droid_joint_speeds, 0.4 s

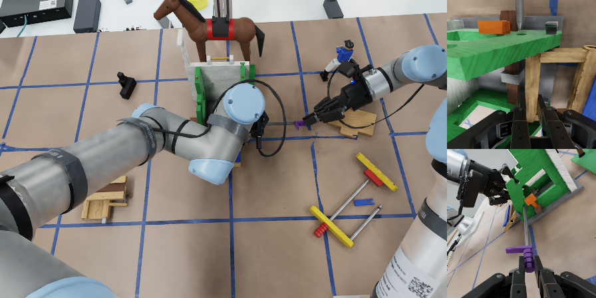R joints 71 -48 86 -72 -44 251, 576 -232 61, -30 87 -38, 75 -3 -66, 15. L joints -118 -121 -101 -37 112 63, 565 36 59, 32 25 -91, -95 3 -32, 16. Camera 175 -20 791, 40 4 -91, -2 -100 -5

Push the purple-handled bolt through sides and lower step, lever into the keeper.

[0.00, 0.00, 0.00, 0.00, 0.00, 0.00, 1.00, 0.01, -0.02, 0.03, -0.01, 0.00, 0.01, 1.00]
